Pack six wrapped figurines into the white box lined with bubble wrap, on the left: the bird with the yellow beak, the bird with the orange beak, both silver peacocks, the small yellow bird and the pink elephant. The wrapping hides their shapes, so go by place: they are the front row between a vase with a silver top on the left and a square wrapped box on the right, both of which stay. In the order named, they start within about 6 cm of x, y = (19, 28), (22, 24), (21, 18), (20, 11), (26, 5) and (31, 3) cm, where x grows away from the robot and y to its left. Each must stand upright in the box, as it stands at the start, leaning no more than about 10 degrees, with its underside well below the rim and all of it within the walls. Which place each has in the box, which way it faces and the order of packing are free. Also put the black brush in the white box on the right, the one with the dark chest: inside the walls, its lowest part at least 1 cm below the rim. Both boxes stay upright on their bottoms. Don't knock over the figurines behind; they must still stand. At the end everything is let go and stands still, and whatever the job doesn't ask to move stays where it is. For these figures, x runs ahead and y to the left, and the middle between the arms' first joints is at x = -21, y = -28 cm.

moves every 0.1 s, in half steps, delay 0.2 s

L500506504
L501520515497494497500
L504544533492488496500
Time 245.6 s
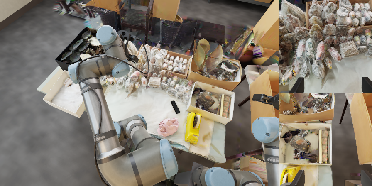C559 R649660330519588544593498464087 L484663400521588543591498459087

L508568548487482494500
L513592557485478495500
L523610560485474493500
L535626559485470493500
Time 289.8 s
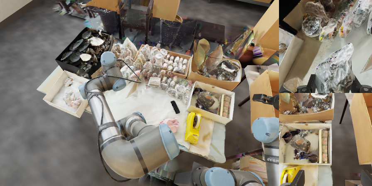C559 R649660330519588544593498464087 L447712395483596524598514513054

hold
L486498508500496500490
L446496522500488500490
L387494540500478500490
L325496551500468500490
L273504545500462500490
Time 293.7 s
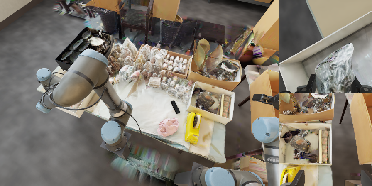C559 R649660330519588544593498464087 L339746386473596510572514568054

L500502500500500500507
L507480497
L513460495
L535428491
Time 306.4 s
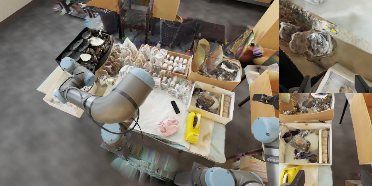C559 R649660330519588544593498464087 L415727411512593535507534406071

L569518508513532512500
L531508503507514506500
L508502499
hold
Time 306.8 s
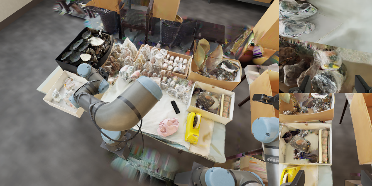C559 R649660330519588544593498464087 L432732414513590542474544414071

hold
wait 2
L502510506
L504522509500498500500
L505530513
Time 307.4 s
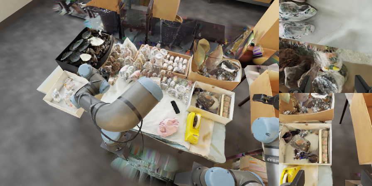C559 R649660330519588544593498464087 L433732414513590542473544414071

L505532513500496500500
L505530513
L505532513499496498500
L505530513
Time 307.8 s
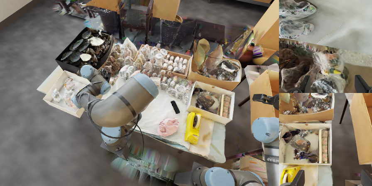C559 R649660330519588544593498464087 L433737417512590542475544414071

L504524511
L504522509
L504526511
L505530513
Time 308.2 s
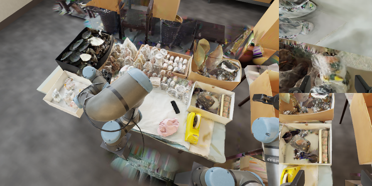C559 R649660330519588544593498464087 L434742419512590542476544413071

L505530513
L505530513
L504524509
L503516507
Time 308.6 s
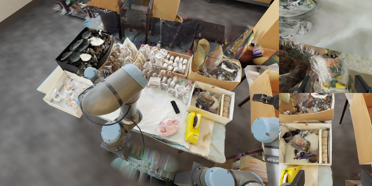C559 R649660330519588544593498464087 L435747421512590542476544413071

L501510504
L501508504500498500460
L501504502500498500460
L503502501500498500460
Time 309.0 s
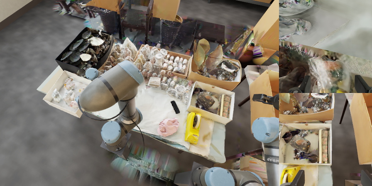C559 R649660330519588544593498464087 L435750422512590542476544413070

L503502501500500500460
L509488490500500500460
L516474479500500500460
L513434478
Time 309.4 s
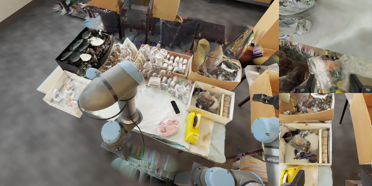C559 R649660330519588544593498464087 L435750422512590542477544413058

L503406486
L491386469
L485390448
L478396425
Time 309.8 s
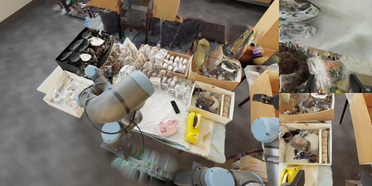C559 R649660330519588544593498464087 L437738419512590542477544413058

L476402419
L473408412
L473408412
L481442445
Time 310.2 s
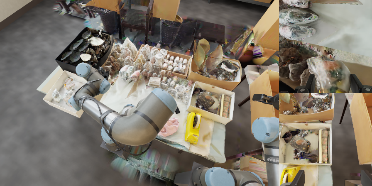C559 R649660330519588544593498464087 L433720405512590542477544413058

L492474479
hold
hold
hold
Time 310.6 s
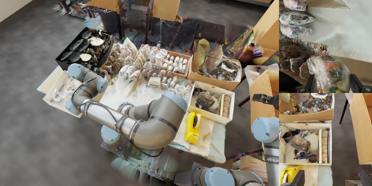C559 R649660330519588544593498464087 L431710396511590542477544413058

L486500503
L447502513500494500490
L394506525500488500490
L346516533500482500490
L316532529500480500490
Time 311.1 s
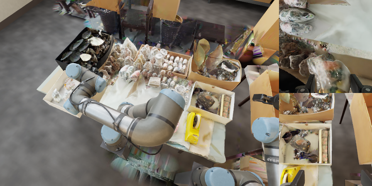C559 R649660330519588544593498464087 L425711397511590543478544413058

L306546519500480500490
L317554509500480500490
L351550501500484500490
L403536498500490500490
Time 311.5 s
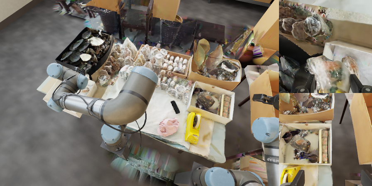C559 R649660330519588544593498464087 L393717402506590544489544411058

L456518497
L487504500
hold
hold
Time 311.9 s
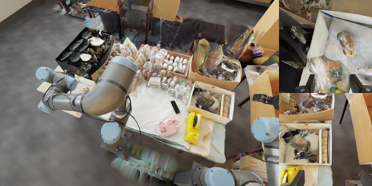C559 R649660330519588544593498464087 L377723402503590544495544410058

hold
L499510503
L498522505
L501532508
L501534508
L501534508
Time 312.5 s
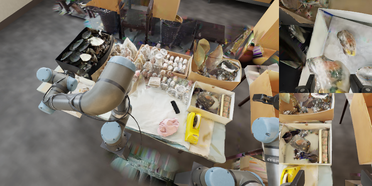C559 R649660330519588544593498464087 L376725403503590544494544410058

L501534508
L501532508
L502528506
L500530506
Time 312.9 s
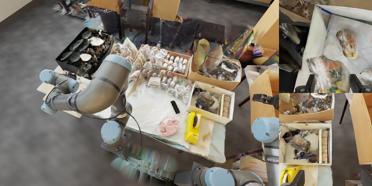C559 R649660330519588544593498464087 L376731404503590544494544410058

L500530506
L501534508
L501532508
L501534508
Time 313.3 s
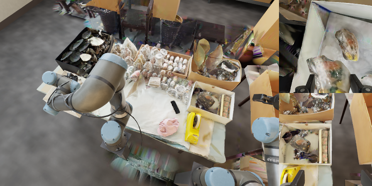C559 R649660330519588544593498464087 L376736406503590544494544410058

L501534508
L503534507
L503530507
L501520504
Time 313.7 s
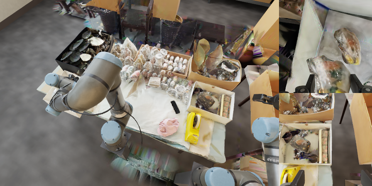C559 R649660330519588544593498464087 L376742407503590544494544410058

L501514502
L501508502500500500514
L501506502500500500511
L502504499500500500511
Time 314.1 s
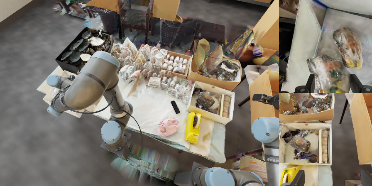C559 R649660330519588544593498464087 L376746408503590544494544410058

L502504499498500501507
L500482489
L499462481
L490428467
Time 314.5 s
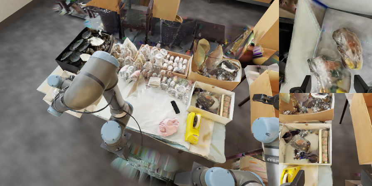C559 R649660330519588544593498464087 L376746408503590544494544410068

L484414463
L473400463
L470402464
L464404467
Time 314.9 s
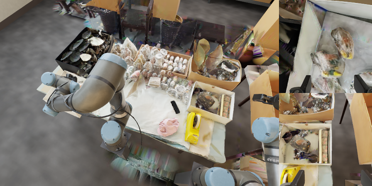C559 R649660330519588544593498464087 L374734402503590543494543410068

L464406467
L463404469
L462404467
L460404468
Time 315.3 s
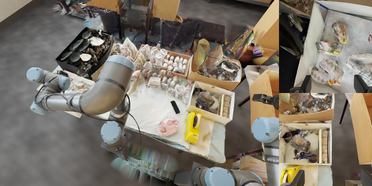C559 R649660330519588544593498464087 L368717396503590543494543410068

L462406467
L476438481
L490474491
hold
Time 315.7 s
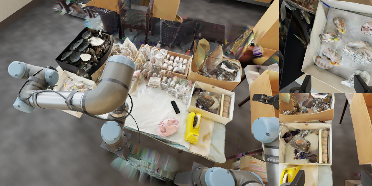C559 R649660330519588544593498464087 L361700391503590543494543410068

hold
R491510516498496501500
R465540556493488503500
R426588611482476504500
R381638650474464505500
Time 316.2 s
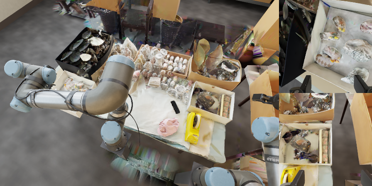C559 R648661332518588544594498465087 L361698390503590543494543410068

R337680664468456506500
R302714649463450505500
R364646587475468503500
R354658561475468501500
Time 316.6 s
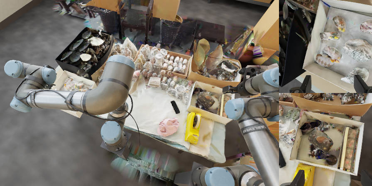C559 R625687358506595532599498488087 L361698390502590543494544410068

R334678541472464500500
R354660532475468501500
R374644505478472500500
R378642488478474498500
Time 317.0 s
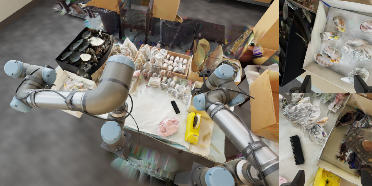C559 R596719371500599515599498511087 L361698390502590543494544410068

R361666477475468497500
R417604478484480497500
R465546487494492500500
R490512497
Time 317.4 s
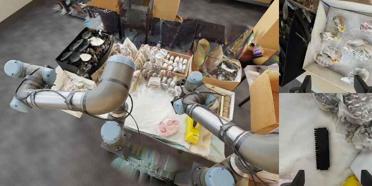C559 R574744369500600502596500528087 L361698390502590544494544410068

hold
hold
hold
R500512500500500500464
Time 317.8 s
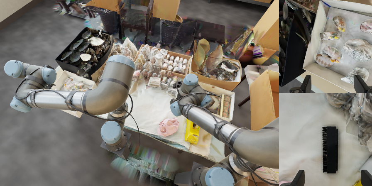C559 R571748368500600500595500530087 L361698390502590544494544410068

R500524500500500500464
R501534497499500498465
R501534497499500498480
R499530498500500500495
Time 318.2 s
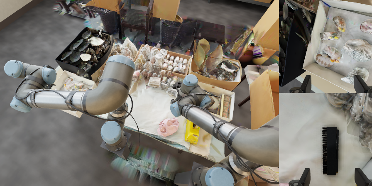C559 R571750368500600500595500530064 L361698390502590544494544410068

R500530500
R499532498
R502534499
R501534497
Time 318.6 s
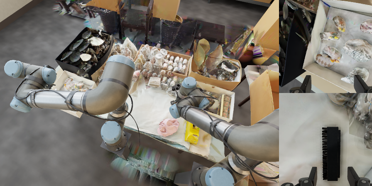C559 R571756368500600500595500530051 L361698390502590544494544410068

R500534500
R501534497
R500524500
R501516497
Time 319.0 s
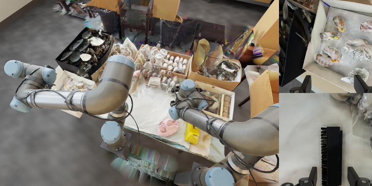C559 R571762368500600500596500530051 L361698390502590544494544410068

R500510500
R500508500500500500460
R500506500499500498460
R500502500499500498460
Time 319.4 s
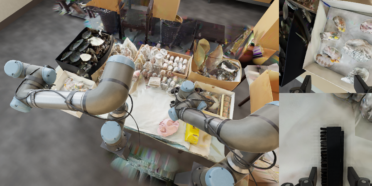C559 R571764368500600500596500530051 L361698390502590544494544410068

R501502497500500500463
R501502497500500500464
R500502500500500500464
R502480499499500498464
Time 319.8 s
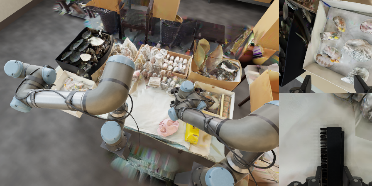C559 R571765368500600500596500530035 L361698390502590544494544410068

R502458499
R500420500
R500400500
R511388500
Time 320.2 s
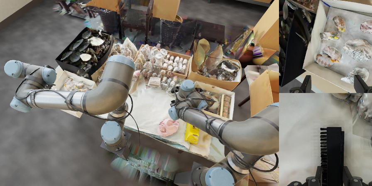C559 R571760368501600500596500530035 L361698390502590544494544410068

R521392499
R542398497
R554404497
R542440497
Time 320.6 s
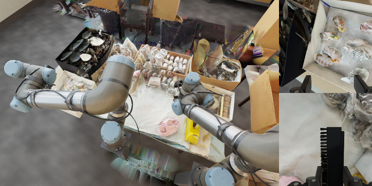C559 R574741367501600500596500530035 L361698390502590544494544410068

R517474500
hold
hold
R517500504500504500490
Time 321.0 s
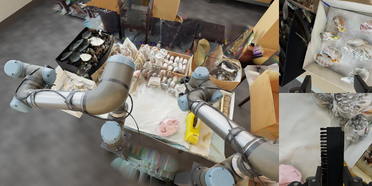C559 R580731367500600500596500529035 L361698390502590544494544410068

R560500512500516500490
R622502518500534500490
R678504514500550500490
R715506503501560502490
R733506483501564502490
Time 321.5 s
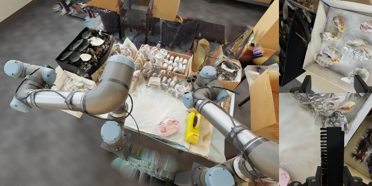C559 R594732369500600500599500516035 L361698390502590544494544410068

R728506465500562500490
R705504453500556500490
R663504451500546500490
R604502463500530500490
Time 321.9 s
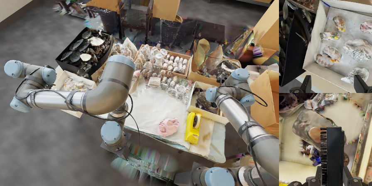C559 R635733365500600500597500477035 L361698390502590544494544410068

R544502481500512500490
R509500496
hold
hold
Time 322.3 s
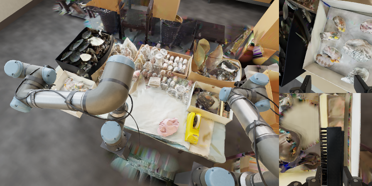C559 R653733359500600500592500461035 L361698390502590544494544410068

hold
R500512500
R503524501
R503534501
R503534501
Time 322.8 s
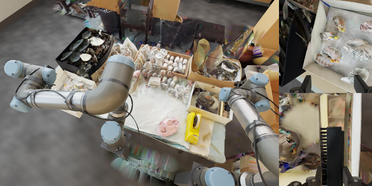C559 R653734360500600500592500461035 L361698390502590544494544410068

R500532500
R500532500
R502532499
R503534501
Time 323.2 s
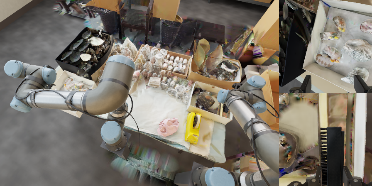C559 R653740360500600500592500461035 L361698390502590544494544410068

R503534501500498500490
R500532500
R500524500
R500516500
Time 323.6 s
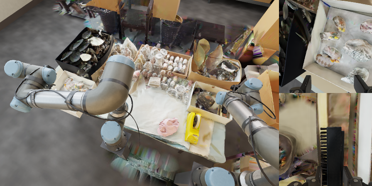C559 R653746360500600501592500462035 L361698390502590544494544410068

R500510500498500501514
R501506497498500501510
R499504498498500501510
R500502500500500500507
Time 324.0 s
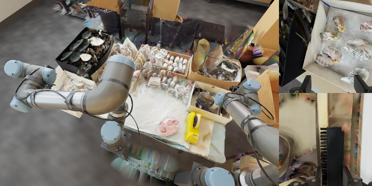C559 R653748360500600500593500462037 L361698390502590544494544410068

R500480500
R500456500
R500416500
R500394500
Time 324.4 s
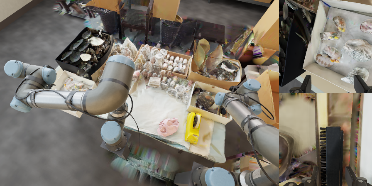C559 R653747360500600500593500462045 L361698390502590544494544410068

R501378502
R501380502
R501424502
R500468500
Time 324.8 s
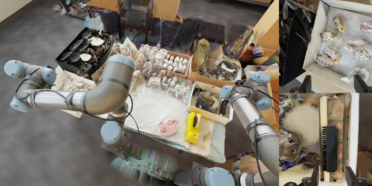C559 R653728360500600500593500462045 L361698390502590544494544410068

hold
hold
hold
hold
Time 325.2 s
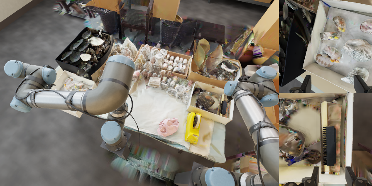C559 R653721360500600500593500462045 L361698390502590544494544410068

hold
hold
hold
hold
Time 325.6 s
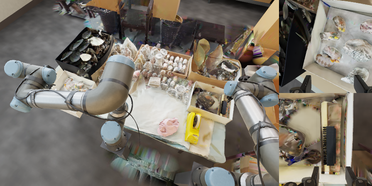C559 R653721360500600500593500462045 L361698390502590544494544410068

hold
hold
hold
hold
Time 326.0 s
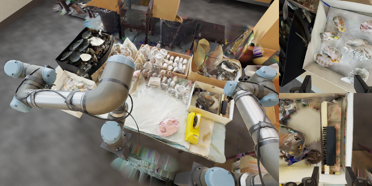C559 R653721360500600500593500462045 L361698390502590544494544410068

done
